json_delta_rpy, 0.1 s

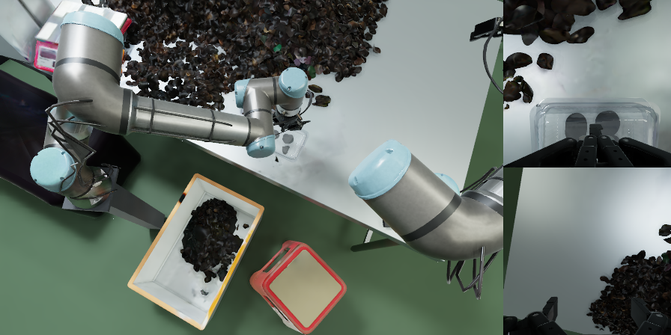R 375 -616 422, 47 2 -88, -2 100 1, 87. L 254 -122 79, 7 -3 -100, -38 -92 0, 0. Camera -234 -26 1009, 33 1 -94, 7 -100 1

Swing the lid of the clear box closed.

{"left": {"position": {"x": 0.4, "y": -0.4, "z": -1.7}, "rotation": {"roll": 0.3, "pitch": 0.5, "yaw": 0.0}}}
